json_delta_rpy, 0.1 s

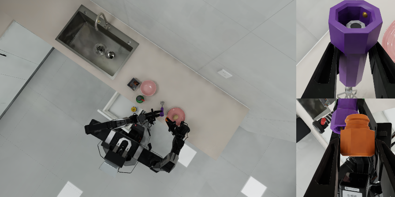R 412 -215 182, 34 75 -57, -61 -28 -74, 28. L 444 -149 138, 69 -72 7, -55 -57 -61, 25. Camera 422 -28 1478, 5 3 -100, 49 -87 0

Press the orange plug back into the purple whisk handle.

{"right": {"position": {"x": -1.9, "y": 8.1, "z": 1.7}, "rotation": {"roll": 1.7, "pitch": 2.2, "yaw": 0.3}, "grip": 0.00}, "left": {"grip": 0.00}}
